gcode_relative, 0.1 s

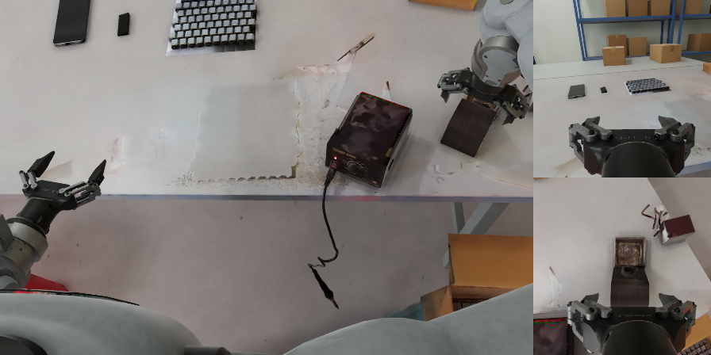R 538 -486 84, 20 -10 -97, -47 -88 0, 102. L 421 231 129, 95 -13 -29, -15 -99 -4, 102. Camera 8 -219 856, 45 13 -88, 6 -99 -11

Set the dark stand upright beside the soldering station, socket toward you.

T1 G91 G1 X1.7 Y-0.4 Z-2.8 A0.0 B-0.1 C0.0 S101.8
